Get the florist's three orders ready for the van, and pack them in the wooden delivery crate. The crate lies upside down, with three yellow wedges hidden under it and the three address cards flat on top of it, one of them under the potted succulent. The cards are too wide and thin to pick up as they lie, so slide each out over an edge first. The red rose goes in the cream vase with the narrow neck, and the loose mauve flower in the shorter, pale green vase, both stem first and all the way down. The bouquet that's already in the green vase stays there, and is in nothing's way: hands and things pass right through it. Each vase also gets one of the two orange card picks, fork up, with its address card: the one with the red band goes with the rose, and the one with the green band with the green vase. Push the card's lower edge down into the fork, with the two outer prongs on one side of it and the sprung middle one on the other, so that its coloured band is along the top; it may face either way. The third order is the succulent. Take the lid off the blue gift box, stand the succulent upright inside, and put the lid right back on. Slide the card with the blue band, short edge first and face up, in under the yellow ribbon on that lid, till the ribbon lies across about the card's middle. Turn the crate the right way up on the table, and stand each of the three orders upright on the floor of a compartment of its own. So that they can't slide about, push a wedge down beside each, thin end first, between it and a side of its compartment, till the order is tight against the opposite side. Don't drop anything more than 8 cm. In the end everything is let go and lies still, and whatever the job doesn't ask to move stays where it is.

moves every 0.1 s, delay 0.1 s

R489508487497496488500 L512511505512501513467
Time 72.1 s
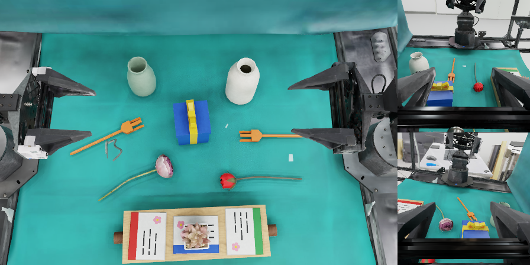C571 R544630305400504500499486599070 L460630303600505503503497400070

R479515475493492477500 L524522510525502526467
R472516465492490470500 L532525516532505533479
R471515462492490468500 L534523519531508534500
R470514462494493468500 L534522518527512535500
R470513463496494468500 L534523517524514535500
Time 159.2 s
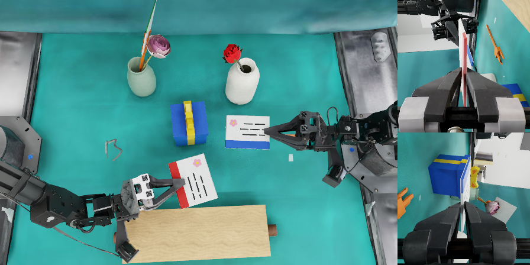C571 R542677314402520507480402499003 L498672281595513528488599497002

R471505526498498504498
R478509514499498502498
R485509502
R490508500
R494506499
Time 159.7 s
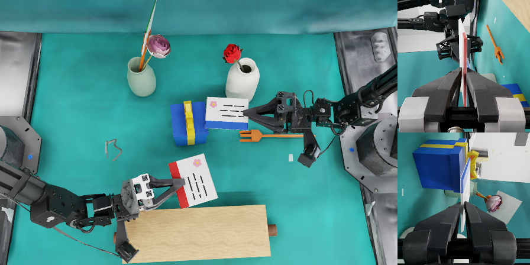C571 R531679323402516507484401501003 L498672281595513528488599497002

R497504498
R499502498
R499502498
R499502498
R500502499
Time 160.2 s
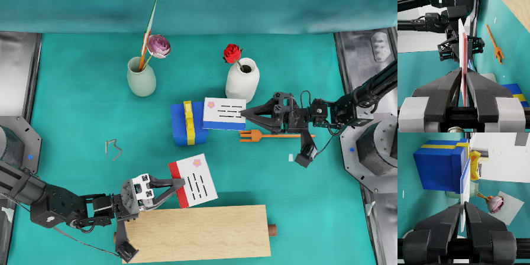C571 R530680323402516506484401502003 L498672281595513528488599497002

hold
hold
hold
hold
R498503500
R495504499
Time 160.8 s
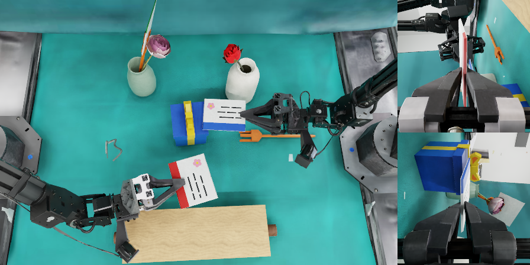C571 R530680323402516506484401502003 L498672281595513528488599497002

R494505498
R493505499
R493504500
R492503500501500501498
R491502499
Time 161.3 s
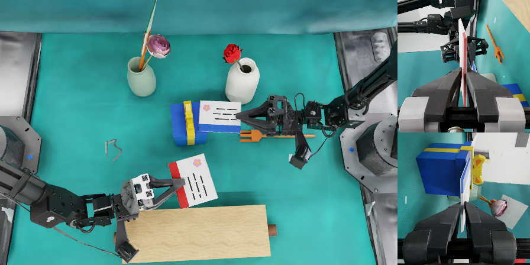C571 R527682323401516506484401501003 L498672281595513528488599497002

R491501499
R493500497
R495501496
R497501495
R498501495
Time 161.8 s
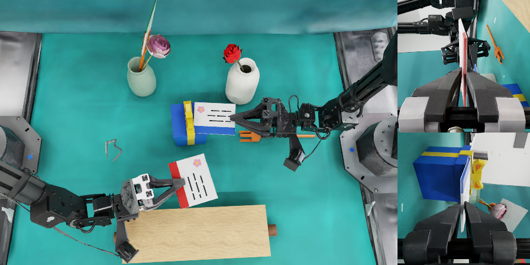C571 R524683322401515506485401501003 L498672281595513528488599497002

R497500497500500501498
R495500498
R494501499500499501498
R493500500
R489500502500497501498
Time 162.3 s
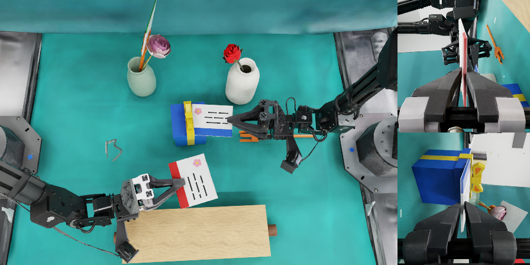C571 R522683321401514505486401501003 L498672281595513528488599497002

R486501504500495501498
R484501505499494501498
R483500507499493501498
R482500506499493501498
R481499507499493501498
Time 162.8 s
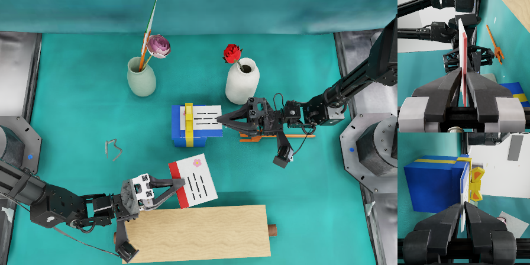C571 R516683321401512496488401499003 L498672281595513528488599497002

R485499507499494501498
R488499506499496500498
R494499505
R497498504
R499499504
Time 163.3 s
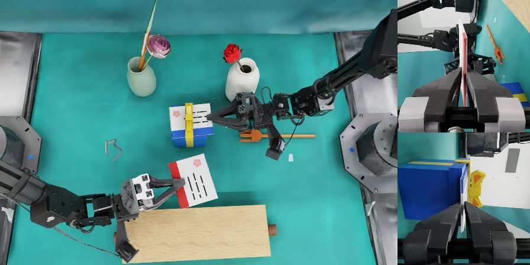C571 R510683322401512488488401498003 L498672281595513528488599497002

R499499503
R500499503
R500499504
R500499503
R501500502
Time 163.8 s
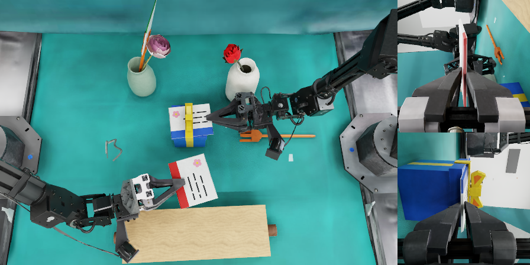C571 R510684322401512488488401499003 L498672281595513528488599497002

R500498503
R500499503
R500499503
R500498502
hold
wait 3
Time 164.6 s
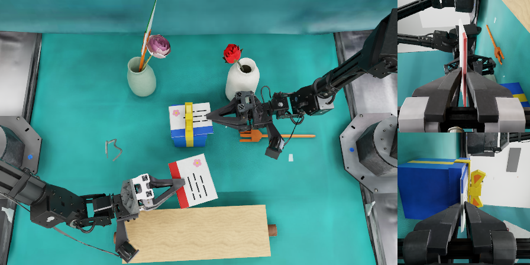C571 R510683323401512488488401499003 L498672281595513528488599497002

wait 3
R500499499500499501540
R500499499501499501540
R500500499500499500532
R500500497500499500512
R500501497
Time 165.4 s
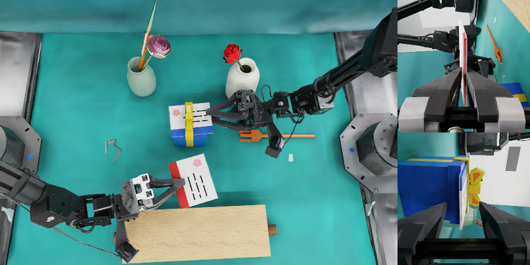C571 R510683324401512489488401499042 L498672281595513528488599497002

R499501498
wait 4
R512500499
R524499499
R532499501499501497500
R534499502498503494500
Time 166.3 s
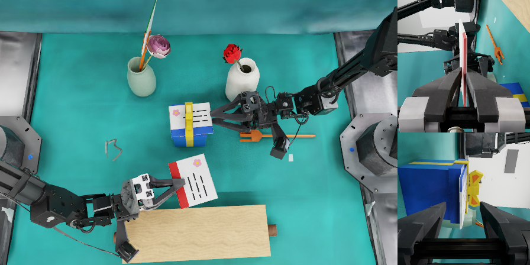C571 R514683322401511488489401499043 L498672281595513528488599497002

R530503499493507484500
R526508497487512475500
R523510495482516471500
R522513493480518470500
R522514494478522470500
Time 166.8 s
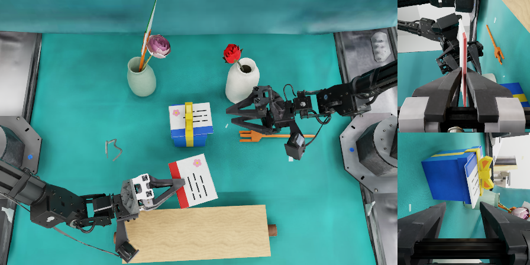C571 R524683323407537499463409519043 L498672281595513528488599497002

R523514495477525470500
R521512495476529471500
R519509497475532471500
R518508495474535471500
R518507495474537470500
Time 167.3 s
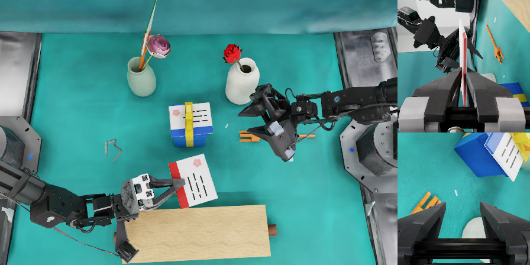C571 R533688321436576511449447568043 L498672281595513528488599497002

R517506496478537469500
R516506495479537467500
R514507495482534469500
R513507495484531471500
R508510498489521479500
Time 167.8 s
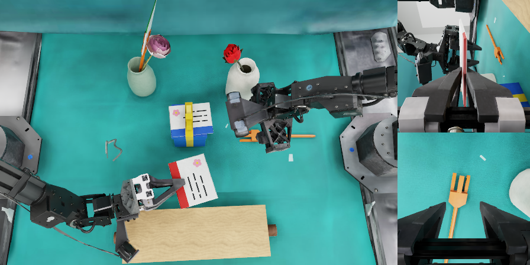C571 R541690318483598506486492599043 L498672281595513528488599497002

R506513501493513486500
R502512502497506493500
R500511502499502497500
R500506502
R500504502
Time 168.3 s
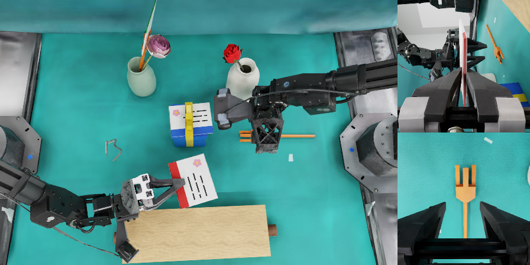C571 R542695318499600500501500600043 L498672281595513528488599497002

R501502502
R502502502
R502502502
R501501502
R502501502
hold
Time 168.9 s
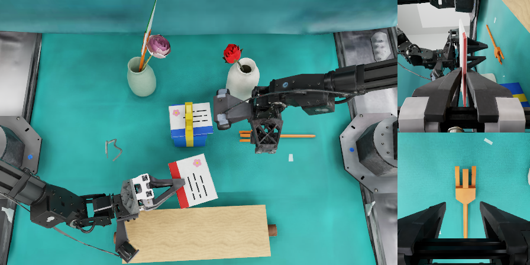C571 R542696318499600500501500600043 L498672281595513528488599497002

hold
hold
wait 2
R499512500
R499523500
R501526501
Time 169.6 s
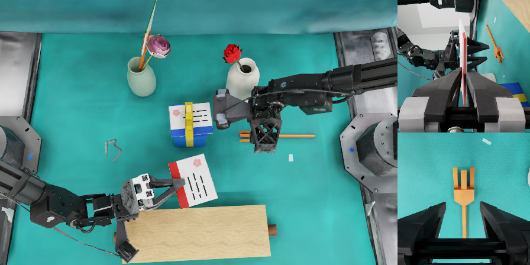C571 R542698318499600500501500600043 L498672281595513528488599497002

R504522499
R506516499
R506512499
R506509499
R506506499
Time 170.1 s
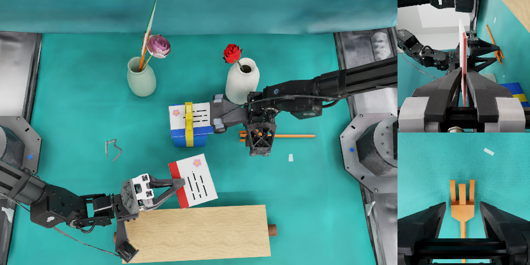C571 R541704319498600500501500600043 L498672281595513528488599497002

R506503499
R507503499
R507503498
R505502499
R503500499
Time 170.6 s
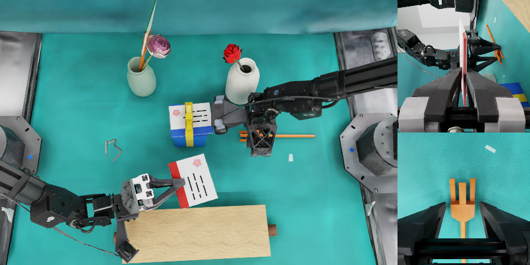C571 R542706318499600499501501600043 L498672281595513528488599497002

hold
hold
hold
hold
R500499500500499500475
R500499500500500500475
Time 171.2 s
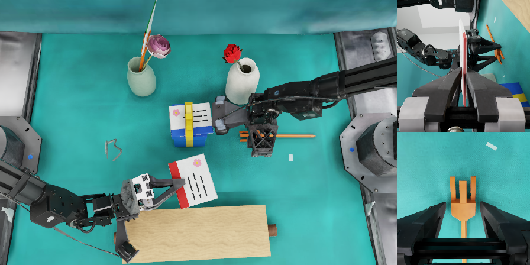C571 R542706318500600499501501600038 L498672281595513528488599497002

R499499500500500500485
R499499500500500500489
R499500500500500501489
R499500501500500501490
hold
hold
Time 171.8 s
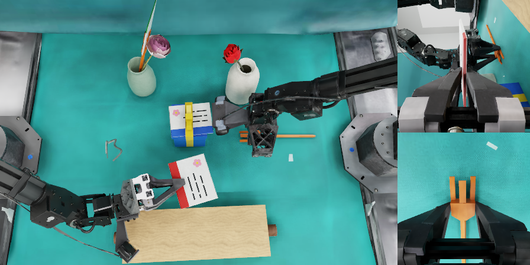C571 R542706318500600499501501600029 L498672281595513528488599497002

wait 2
R500486499
R499473500
R496464491500497498490
R490460484500494497490
R482457469500489495490
R477456458499486493490
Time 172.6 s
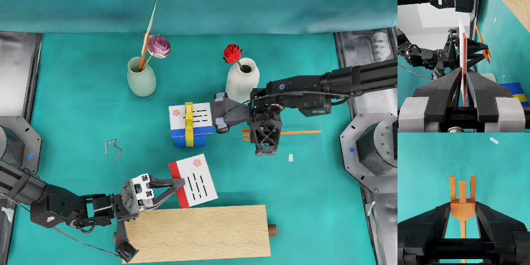C571 R542694315503600499496501600029 L498672281595513528488599497002

R476456453500486492490
R475456452500487492490
R477463456500488492490
R478466460500490494490
R478478471500494499490
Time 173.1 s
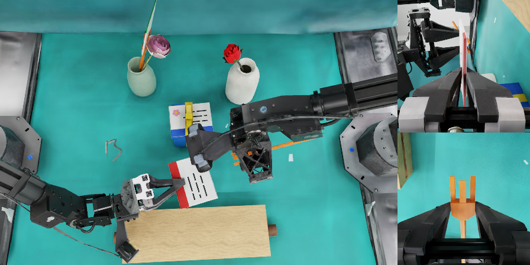C571 R533676296514599500476503597029 L498672281595513528488599497002

R479488481500497504490
R482496490500500506490
R484499493500500506490
R489499495500500504490
R493499496
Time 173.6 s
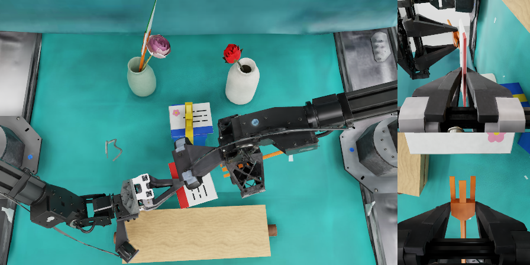C571 R527672291510599501472502596029 L498672281595513528488599497002

R495498495
R496498496
R496498496
R496499496
R497499498
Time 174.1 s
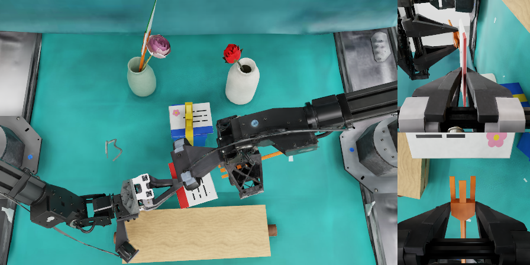C571 R526672290509600500472502596029 L498672281595513528488599497002

R499499498
hold
hold
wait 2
R499503500500500502490
R499506501501500504490
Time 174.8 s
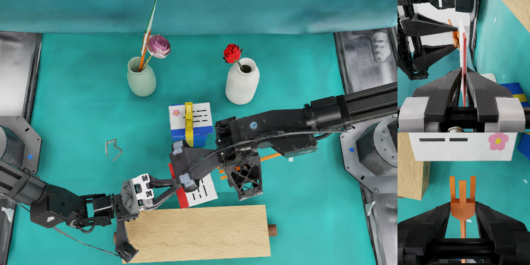C571 R525672289508600501472502596029 L498672281595513528488599497002

R501505501
R503503501
R503500501
R504500501
R504500500
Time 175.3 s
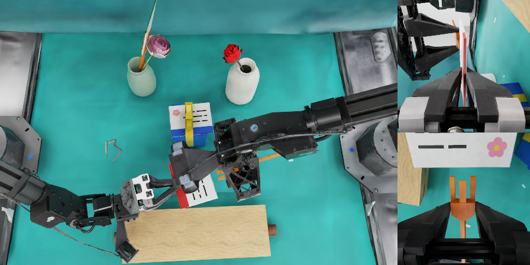C571 R524673289505600501472500596029 L498672281595513528488599497002

R504499500
R503499501
R502499500
hold
hold
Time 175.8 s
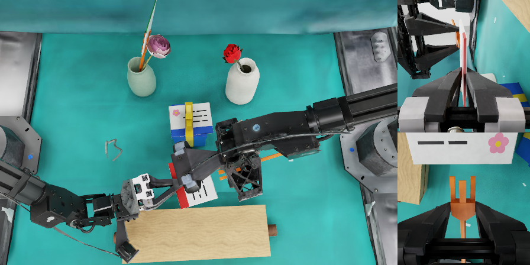C571 R525674290505600501472500596029 L498672281595513528488599497002

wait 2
R497500500500500501490
R495501498500500502490
R493501498499500504490
R493501497499500504490
R493500498499500503490
R494499498499500503490
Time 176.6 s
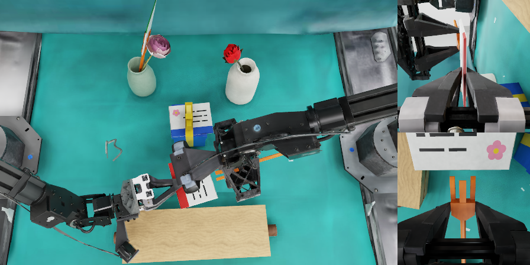C571 R523674289501600501472500596029 L498672281595513528488599497002

R492499497499500504490
R492500497499500504490
R492500497499500504490
R491499497499500505490
R490499497499500503490
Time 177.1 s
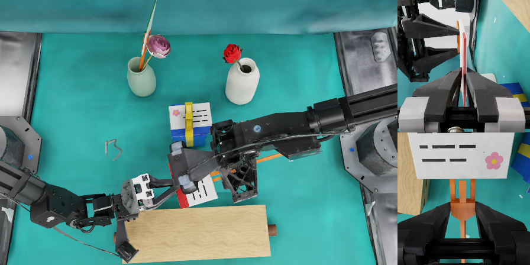C571 R520674288496600500472499596029 L498672281595513528488599497002

R489499496
R487499495
R484499495500500499490
R483500494
R482500495500500498490
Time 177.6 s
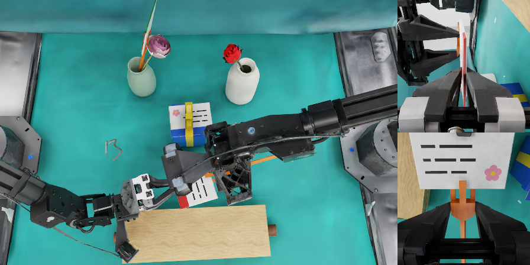C571 R517673287496600500472499596029 L498672281595513528488599497002

R486500496
R492500498
R494500498
R495501498
R495501498
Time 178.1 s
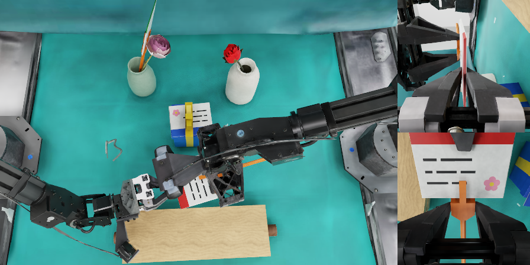C571 R514673286497600500471499596029 L498672281595513528487599497002

R495500498
R496501499
R497500500
R498501499
R498499499
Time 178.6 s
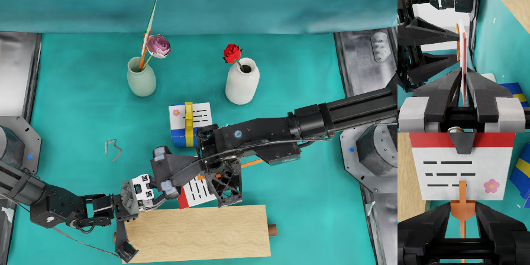C571 R514673286498600500472500596029 L498672281595513528487599497002

R498500499
R498500500
R498499500
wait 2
R498499500
R498499500
L500499501500500500540
L500499500500500500540
L500499500500499500531
R503500501 L500500500500500500512
R503500501
